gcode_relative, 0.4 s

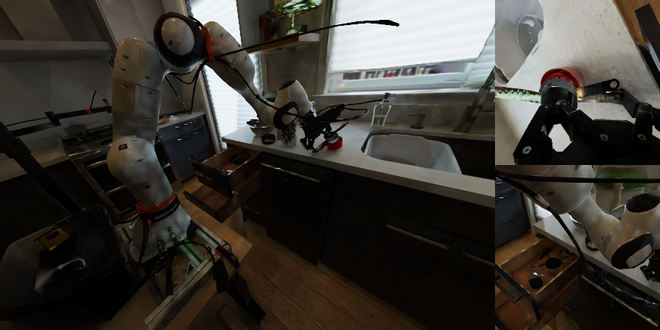R 651 -345 33, 44 -29 -85, -71 47 -53, 73. Camera -85 -565 384, 61 61 -50, 64 -75 -13

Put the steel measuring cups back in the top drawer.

G91 G1 X3.9 Y-3.0 Z38.4 A8.7 B12.3 C0.9 S34.0
